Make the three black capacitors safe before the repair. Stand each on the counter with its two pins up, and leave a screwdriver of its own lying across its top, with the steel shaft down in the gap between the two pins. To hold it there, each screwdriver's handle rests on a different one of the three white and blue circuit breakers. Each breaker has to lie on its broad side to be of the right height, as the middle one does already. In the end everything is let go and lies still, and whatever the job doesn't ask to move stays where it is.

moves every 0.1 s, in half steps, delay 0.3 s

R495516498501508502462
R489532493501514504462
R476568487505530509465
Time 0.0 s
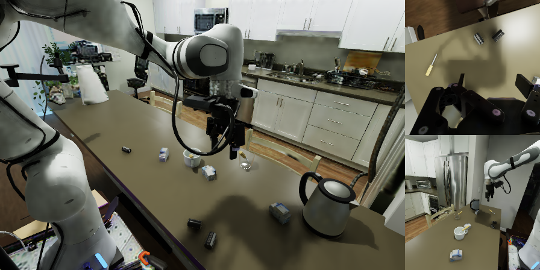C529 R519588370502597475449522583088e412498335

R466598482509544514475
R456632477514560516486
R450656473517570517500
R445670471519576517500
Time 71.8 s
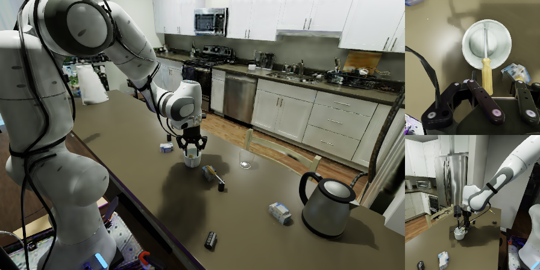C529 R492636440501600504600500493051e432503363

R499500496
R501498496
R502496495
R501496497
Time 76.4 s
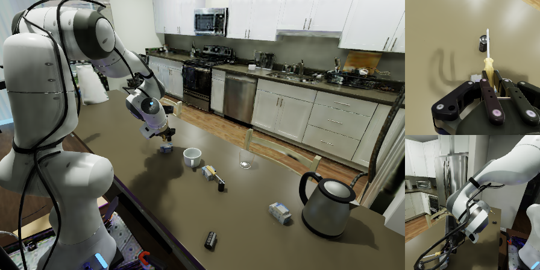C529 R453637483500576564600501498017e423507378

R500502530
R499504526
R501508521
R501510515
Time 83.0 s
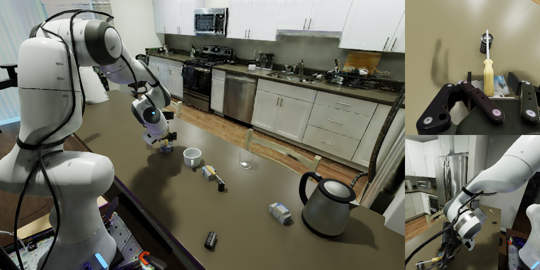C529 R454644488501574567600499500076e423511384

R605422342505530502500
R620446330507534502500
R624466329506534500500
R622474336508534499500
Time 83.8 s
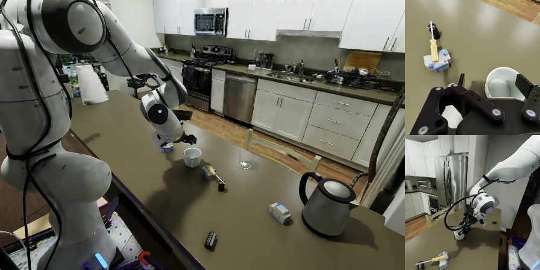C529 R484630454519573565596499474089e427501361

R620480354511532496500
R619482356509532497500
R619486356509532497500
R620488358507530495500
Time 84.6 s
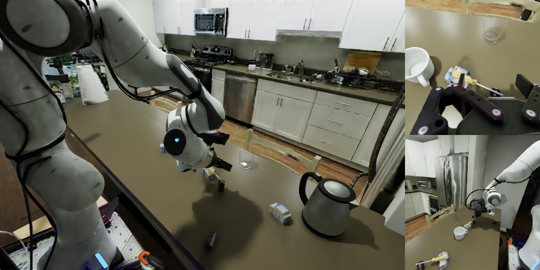C529 R526628408546567559579500439089e433500348

R637540365501530497500
R638554369500528500500
R631578379500526500500
R626598390501524502500
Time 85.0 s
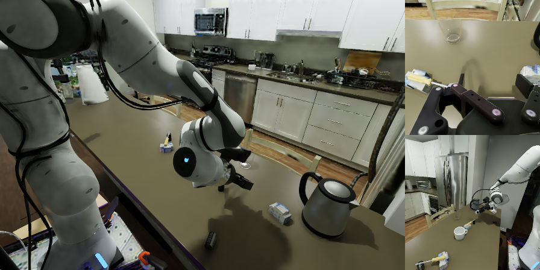C529 R543628389556563554569500428089e437501348

R602600428501522504500e615578591
R582598462499520504500e598576586
R552572490500514506500
R531546508500508506500
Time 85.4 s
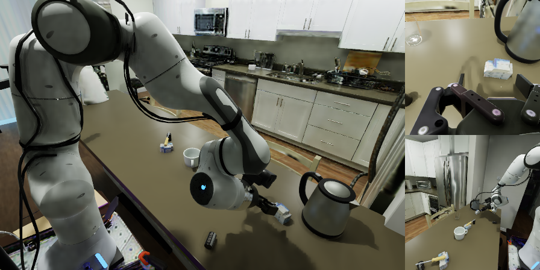C529 R562637369566560546558499418089e451508356

R516522509502504506500
R508506506
R503500503
hold
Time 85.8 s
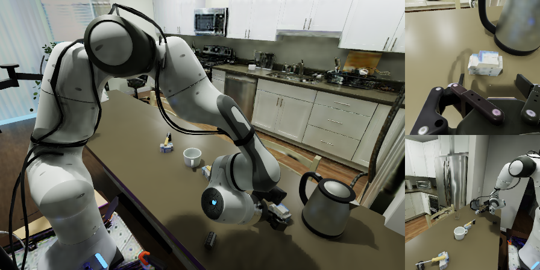C529 R568645367567561542554498416089e460514364

hold
hold
hold
hold
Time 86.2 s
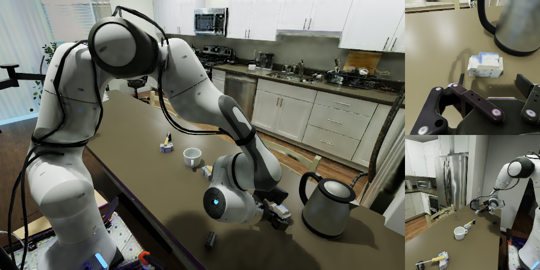C529 R569645368567561542553500415089e461515365

hold
R501504504
R504508505498500501500
R512514511498504501500
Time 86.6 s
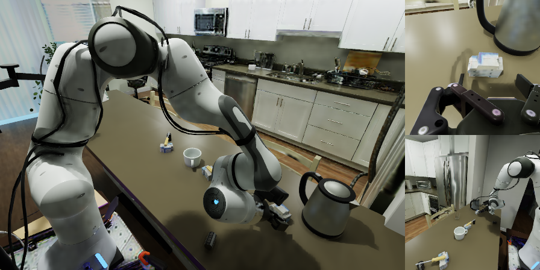C529 R569645368567561542552501415089e461516365

R520520514498506501500
R530528519498506501500
R535536522498506501500
R537542521496506501500
R539544520496506501500
R536542519
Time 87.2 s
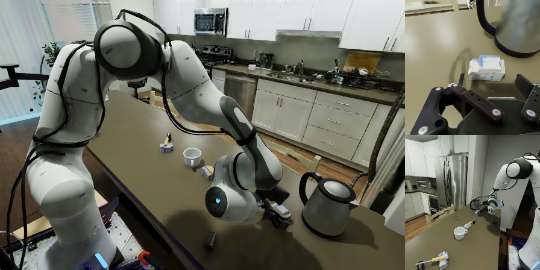C529 R572647370568560542551501414089e462517367

R533538516
R526530512
R520524508
R514516504
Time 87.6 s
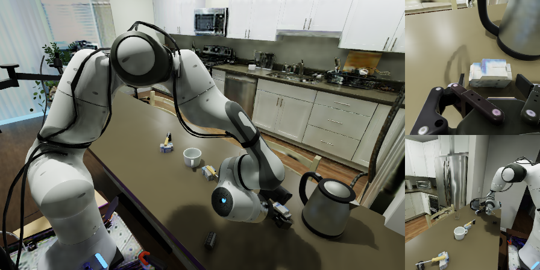C529 R576651373568561541551501414089e466522371

R508510499
R506508498
R503506497
R501506497
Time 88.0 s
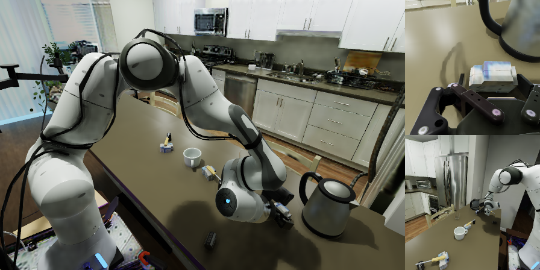C529 R579654375568561540551501414089e468525373

R501506497
R502504499
hold
hold
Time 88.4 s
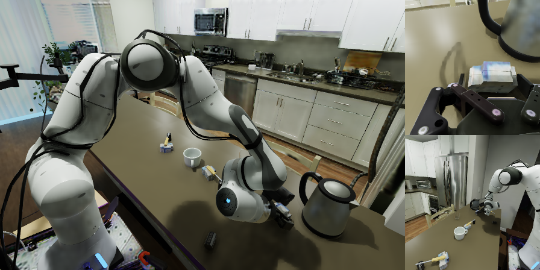C529 R579654374568561540550501413089e468525373

hold
hold
hold
R501498497499498498460
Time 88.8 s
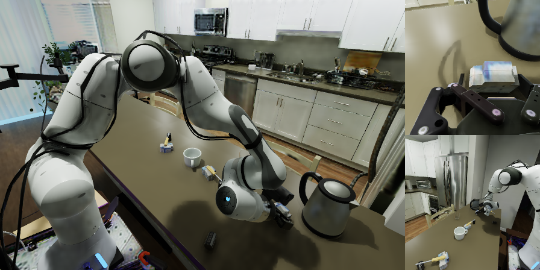C529 R579655375568562539549500413089e468526373

R499498498499498498460
R500498500500498500460
R498498501500498500460
R498498501500498500460
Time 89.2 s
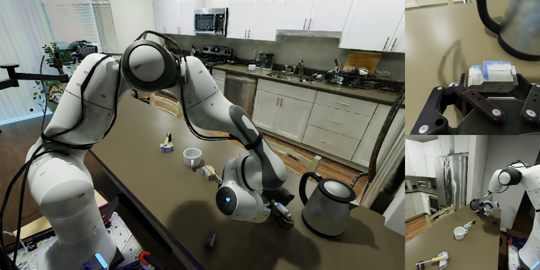C529 R579655374569562538549500413081e469526373

R498498501500498500460
R498482501500498500460
R498466501
R497438503496496508490
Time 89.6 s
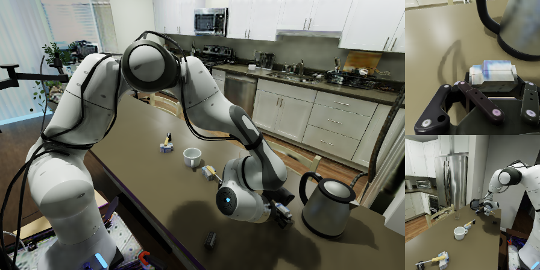C529 R579655374569562538549500413073e469526373

R493412505492494513490
R490412508488490526490
R486424514485488535490
R482448515480486539490
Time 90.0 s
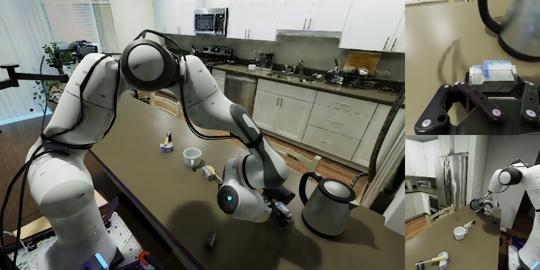C529 R579654374567564538551498414073e468525372

R481472513477486542490
R481488511471486544490
R477498508467486545490
R474500511457482553490
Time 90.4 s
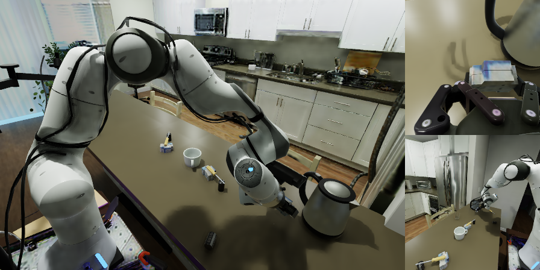C529 R578644375548580535561498421073e463519369

R469502513449480560490
R470506511438476564490
R476510504429476563490
R481512500421474558490
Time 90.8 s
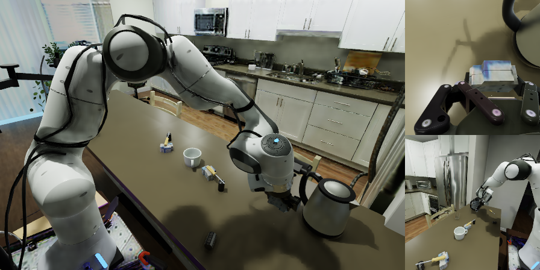C529 R574644377523594523571500430073e463520372

R486512496414474556490e549622591
R488514496409472549490e553640590
R490512497406472546490
R497526497419476535490
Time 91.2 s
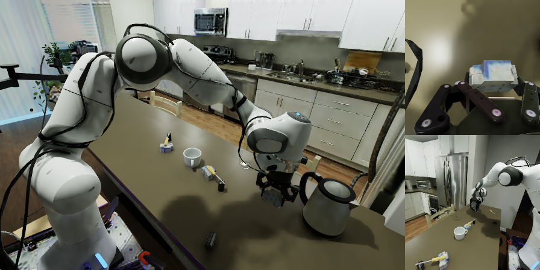C529 R569644379494600498581503442073e465527380

R503538497433482526490
R509542495453490512490
R508536493468498507490
R507520491479502501490
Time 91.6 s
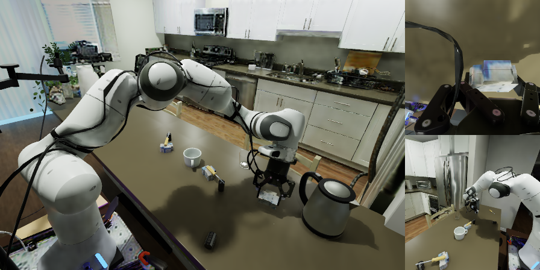C529 R565648379476588459589503455073e471543389

R506504492485504501490
R502496495491506499490
R499500496491506499490
R496500499491506499490
